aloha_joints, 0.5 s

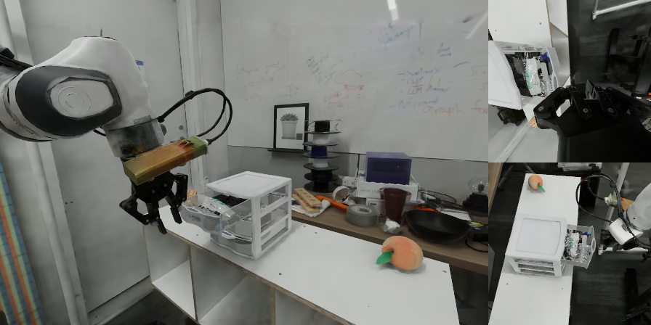R joints 4 -13 -3 -158 -5 159 -81, 443 10 149, 23 -1 -97, -97 7 -23, 34. Camera 213 -385 361, 76 61 -20, 62 -78 -4
[0.073, -0.229, -0.058, -2.762, -0.092, 2.775, -1.410, 0.39]

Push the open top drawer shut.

[0.064, -0.211, -0.050, -2.776, -0.127, 2.832, -1.378, 0.39]
